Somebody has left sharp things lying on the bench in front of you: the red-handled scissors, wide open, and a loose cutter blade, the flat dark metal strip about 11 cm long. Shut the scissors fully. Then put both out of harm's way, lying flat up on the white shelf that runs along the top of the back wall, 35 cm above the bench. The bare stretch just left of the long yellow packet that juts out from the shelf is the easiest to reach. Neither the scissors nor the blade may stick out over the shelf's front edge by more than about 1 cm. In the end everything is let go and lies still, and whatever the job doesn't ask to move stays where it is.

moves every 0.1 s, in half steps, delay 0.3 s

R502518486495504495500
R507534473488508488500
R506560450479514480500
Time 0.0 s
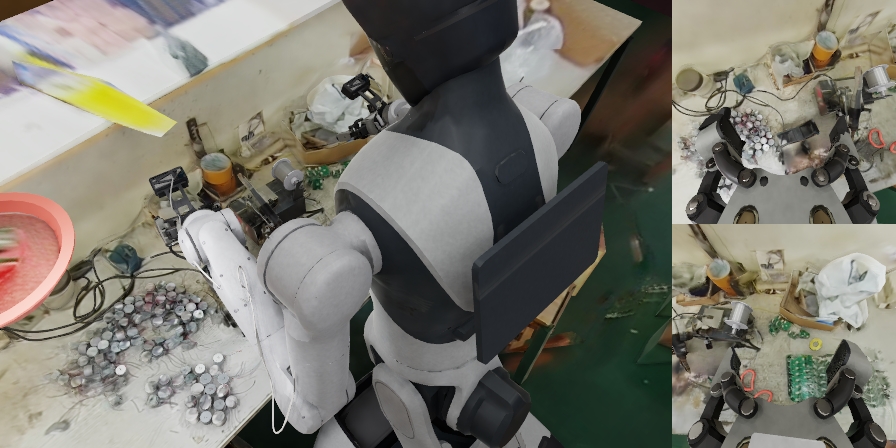C551 R514719515439560553566501575122e602713430 L423715437458558569584498554121e496709337

R508574439474518475500
R504584426470518475500
R506582428472520475500
R504586426471524479500
R504590424470528483500
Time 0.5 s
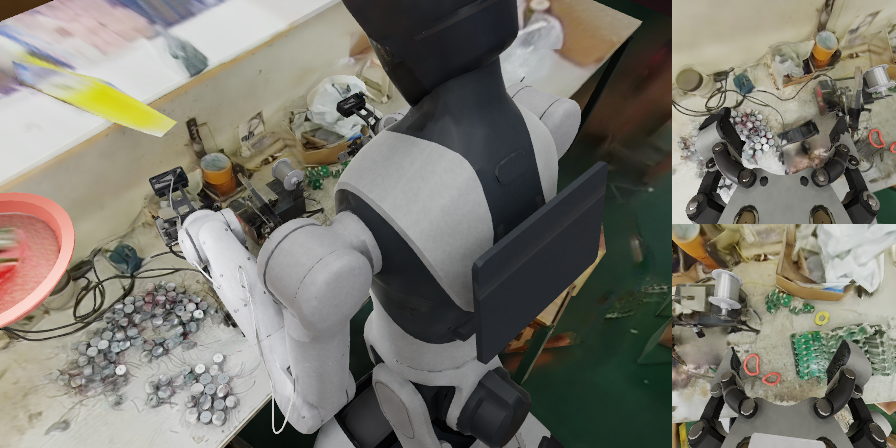C551 R517732505458577549576500565122e598714426 L423715437458558569584498554121e496709337

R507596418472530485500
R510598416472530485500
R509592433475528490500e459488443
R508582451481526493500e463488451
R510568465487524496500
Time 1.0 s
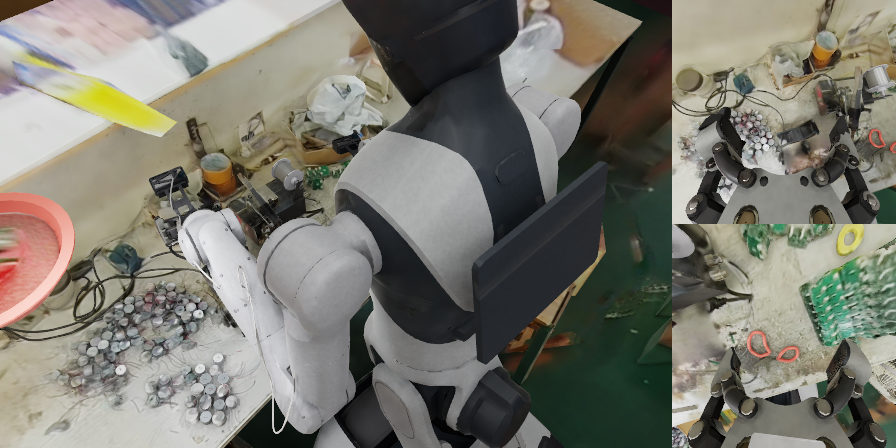C551 R520755487484592535590499543122e590713417 L423715437458558569584498554121e496709337

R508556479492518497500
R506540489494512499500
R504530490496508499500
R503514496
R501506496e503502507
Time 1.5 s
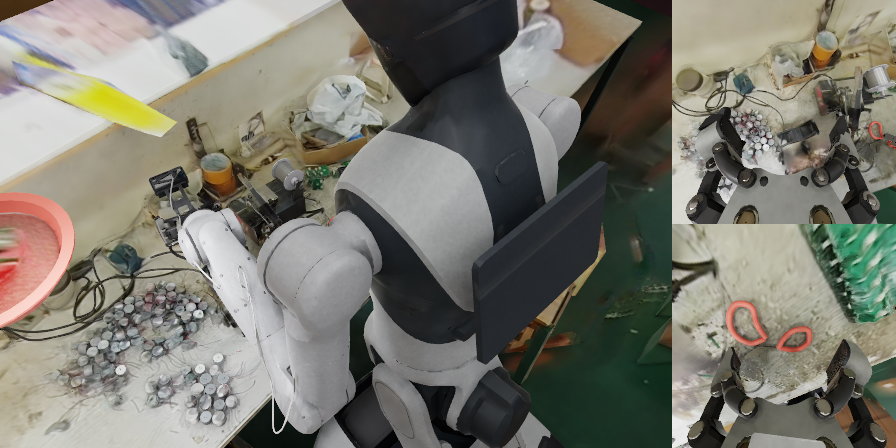C551 R522772478494596526597499525122e584711409 L423715437458558569584498554121e496709337

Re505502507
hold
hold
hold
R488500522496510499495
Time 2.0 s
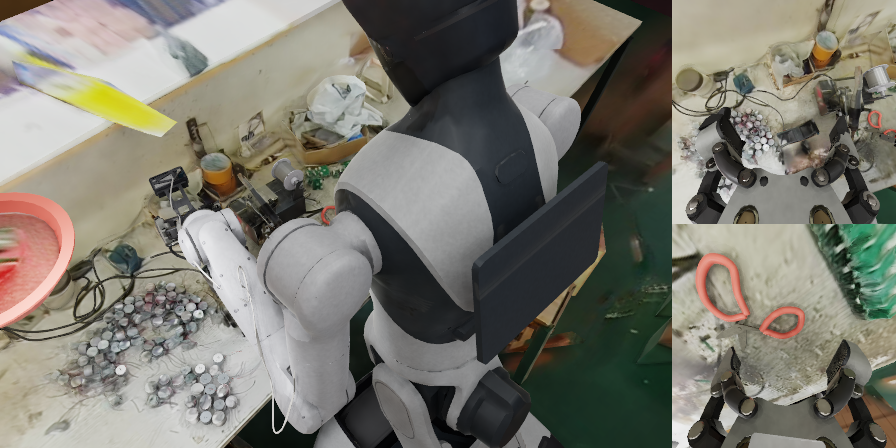C551 R522775478495597525598499522122e583711410 L423715437458558569584498554121e496709337

R474500544494518499495
R467494555494524501500
R468494549492530501500
R476496537494526501500
R482496523494520501500
R490500511494514499500
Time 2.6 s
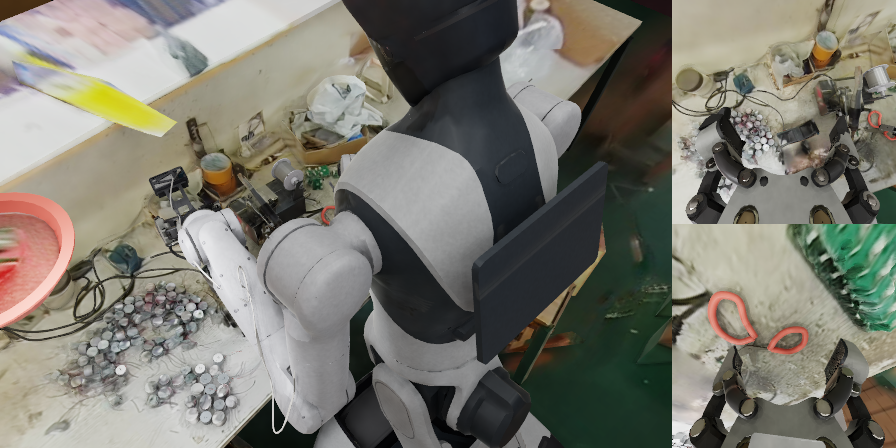C551 R518775485499598521600499508117e575712416 L423715437458558569584498554121e496709337

R492498509498510500500
R495498503
hold
hold
hold
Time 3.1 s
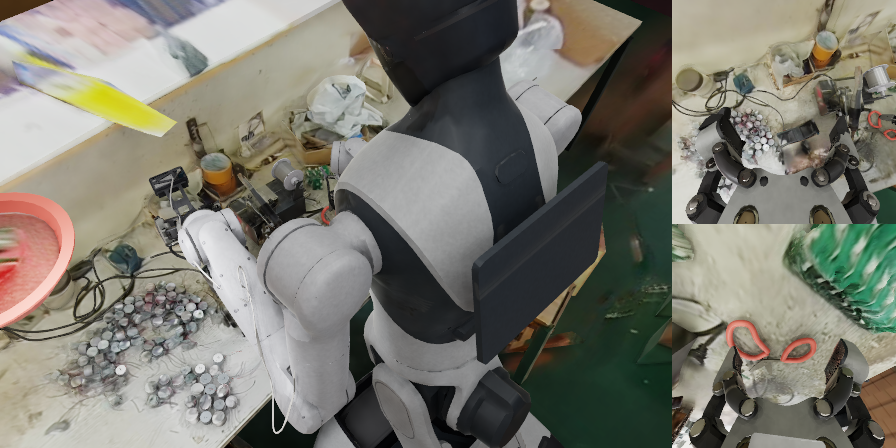C551 R515775490502599517600499493117e568711422 L423715437458558569584498554121e496709337

R500506498
R500512498
R500512498
R500512498
R500514498
R500514498
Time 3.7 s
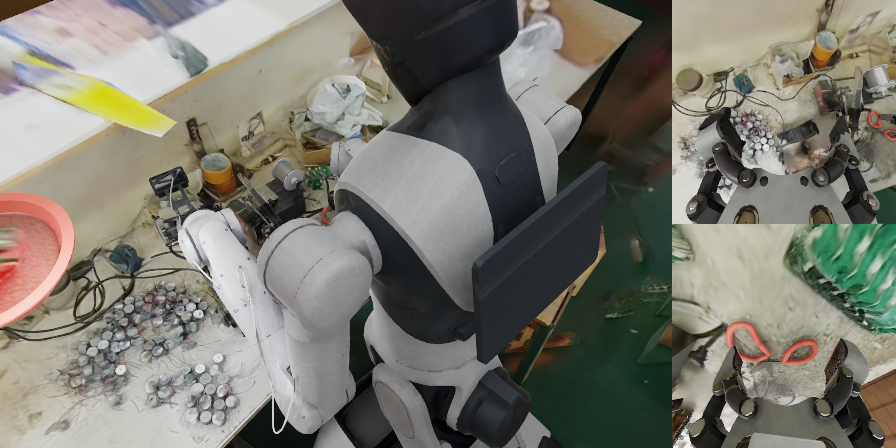C551 R515776490502599517600499493117e567711422 L423715437458558569584498554121e496709337

R500514500
R500514500
R500508500
R500506500
R498508500
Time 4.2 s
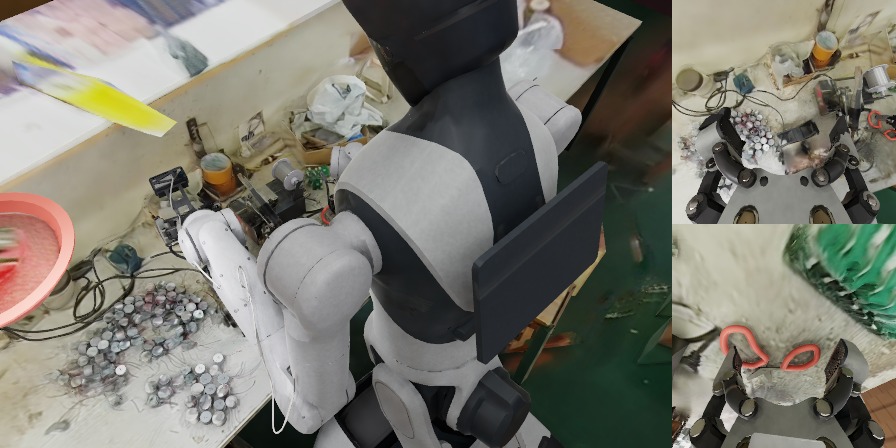C551 R515780490502599517600499493117e567711422 L423715437458558569584498554121e496709337

R500508500
R500500500
hold
hold
hold
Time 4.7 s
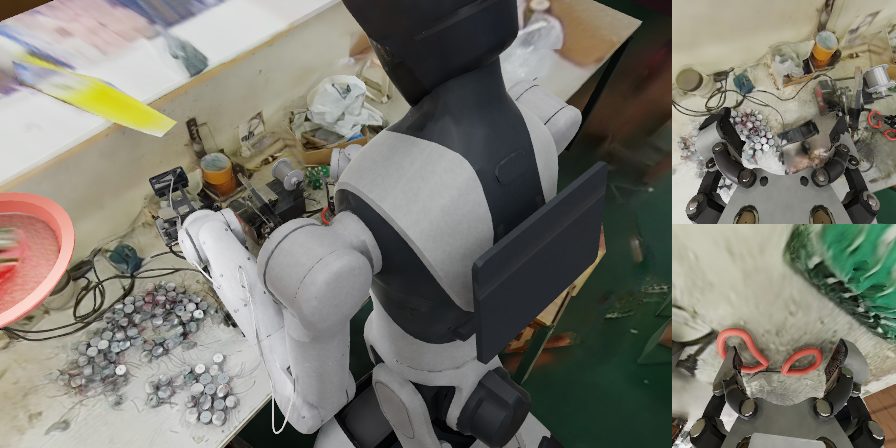C551 R515781490502599517600499493117e567711422 L423715437458558569584498554121e496709337

R500496500500500500480
R500490500500500500480
R500492500500500500468
R500494500500500500478
R502496498500500500469
R502496498500500500479
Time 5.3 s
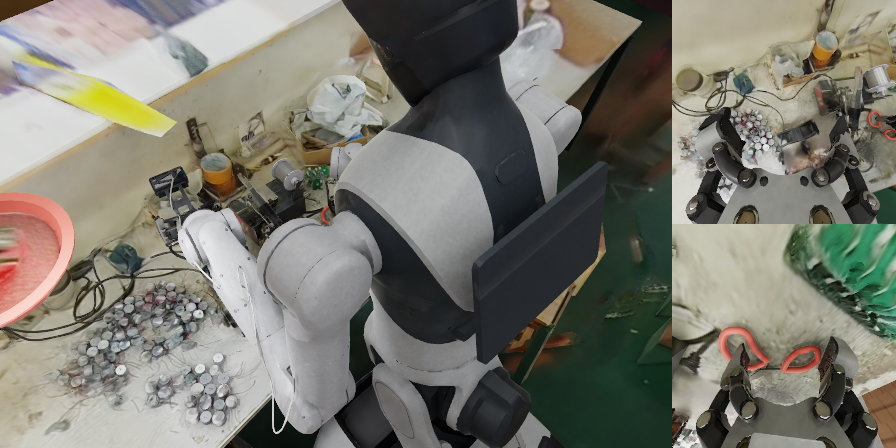C551 R515780490502599517600499492095e567711422 L423715437458558569584498554121e496709337

R502498498500500500460
R503502496500500498460
R503502496500500498460
R501504496498500500460
R501504496498500500460
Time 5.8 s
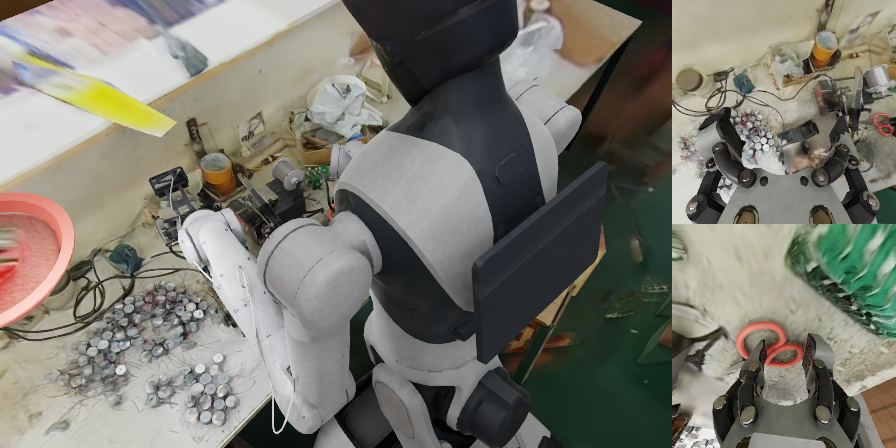C551 R515778490502599517600499492048e567711422 L423715437458558569584498554121e496709337

R501504496498500500460
R501504496
R501504496
R501504496
R501504496
R501496496498496500490
R499488496498492500490
R499482492502480500490
R500482486502468500490
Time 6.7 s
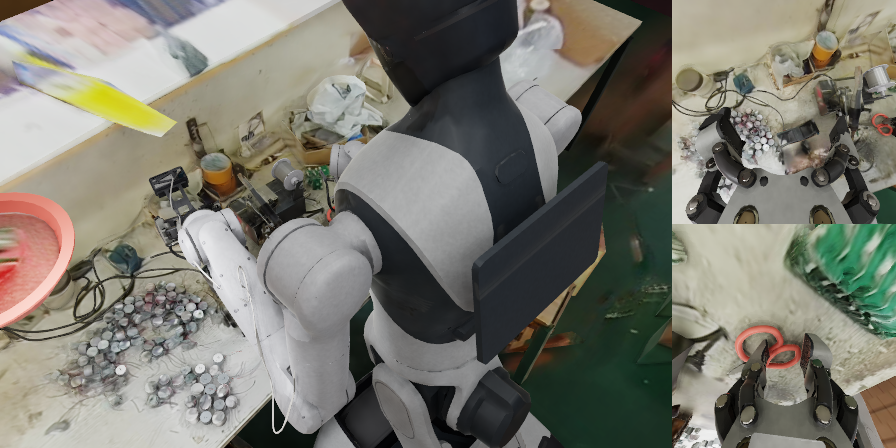C551 R515778490502599517600499493045e568711422 L423715437458558569584498554121e496709337

R505488472500456500474
R503490470502448500493e540508488
R504494466502442498500
R500498462500440498500
R502500464502440500500
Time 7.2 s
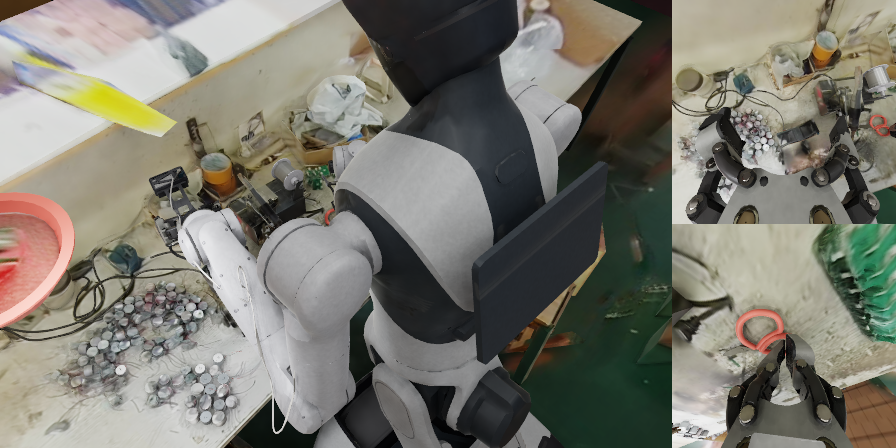C551 R514774485497599516598500521000e573712421 L423715437458558569584498554121e496709337

R502500464502438500500
R504502466502438498500
R502502466502440498500
R502500466502440498500
R499500467500438498500
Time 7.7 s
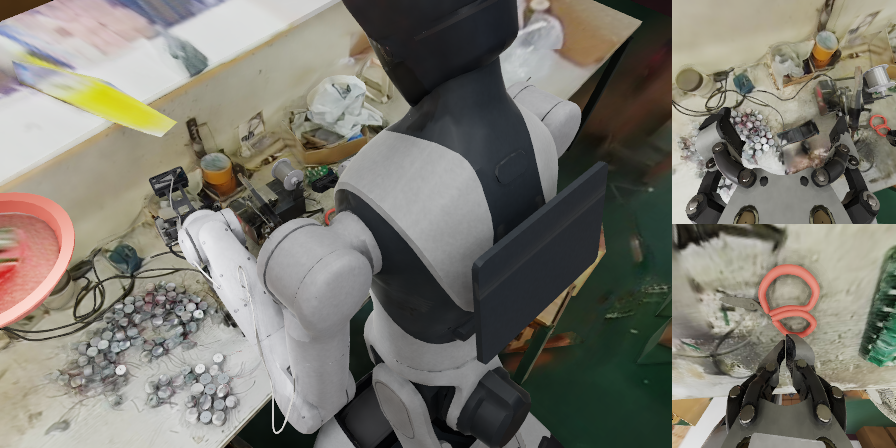C551 R513773475488599512570500571000e584714421 L423715437458558569584498554121e496709337

R499500469500438498500e523500520
R497500471502438500500e520500524
R493498470502438502500
R494498473502438500500
R494498475502440500500
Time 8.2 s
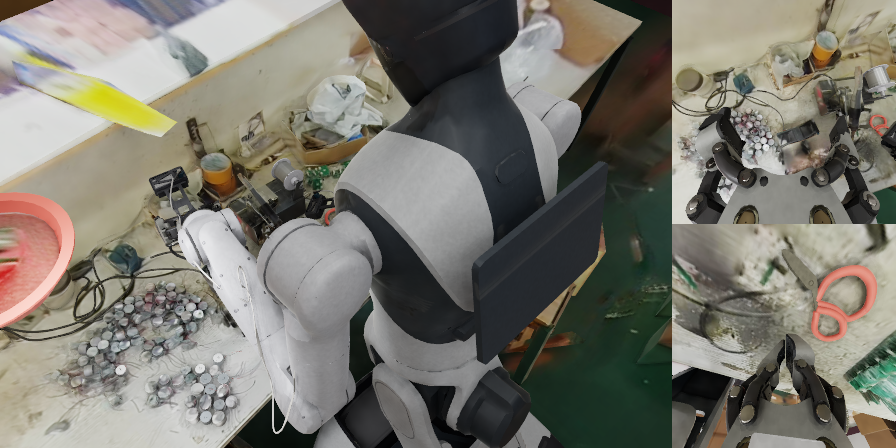C551 R512774465484599503520500598000e591714426 L423715437458558569584498554121e496709337

R492500474502440500500
R494502477502440498500e511492571
R491502478502440498500e507488582
R496504489504444499500
R494506489504452501500
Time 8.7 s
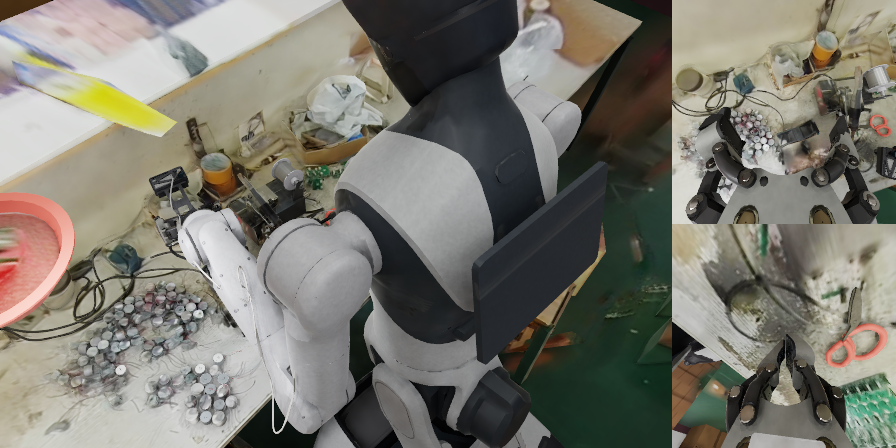C551 R510774456484598493463500593000e594714435 L423715437458558569584498554121e496709337

R492510489502462500500e494484558
R493512491500470500500e492482561
R499514506504480499500
R499512504502488498500
R500510500500494500500e498486538
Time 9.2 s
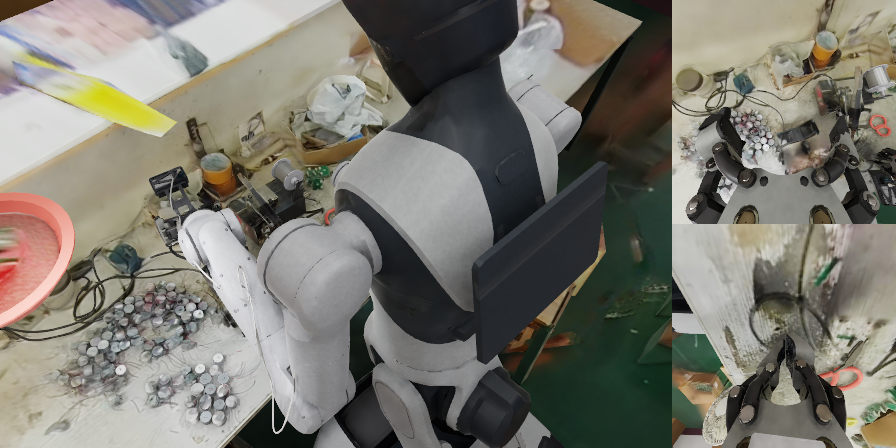C551 R508775450487598487427500568000e594711450 L423715437458558569584498554121e496709337

R498506502e499482544
R504504513
R503502507
R500500502
hold
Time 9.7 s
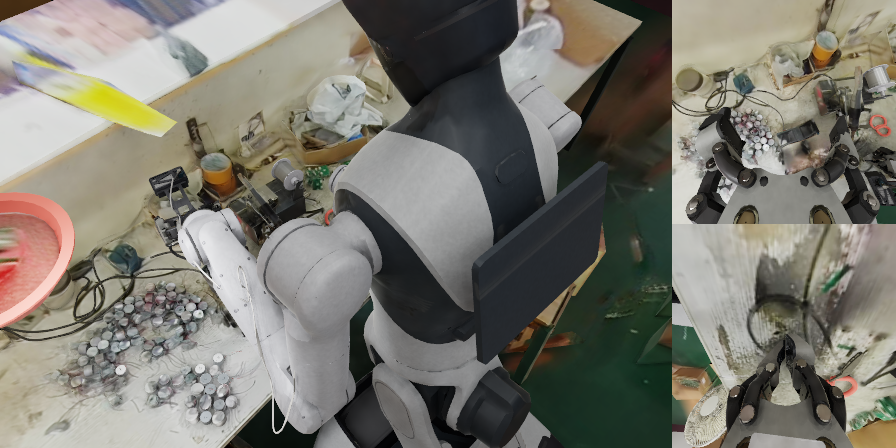C551 R508778451489598487422499562000e593708458 L423715437458558569584498554121e496709337

R500484514500500502533
R500468524498500502533
R498462559495500505540e510466560
R497462583490500511540e514454577
R502478612494500509540
R502494612493500507537
